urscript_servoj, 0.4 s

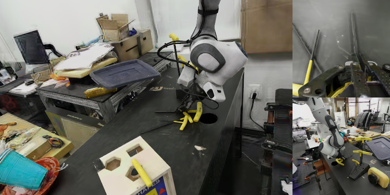R joints -4 33 -5 -133 154 147 10, 536 -61 15, 70 11 -71, 16 -99 0, 8. Camera 231 539 463, 54 -70 -47, -84 -50 -22
servoj([-0.0702, 0.5736, -0.0881, -2.3231, 2.6921, 2.5672, 0.1659])
rq_move(233)

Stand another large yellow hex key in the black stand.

servoj([-0.0759, 0.4987, -0.0830, -2.3633, 2.6671, 2.6019, 0.1854])
rq_move(254)
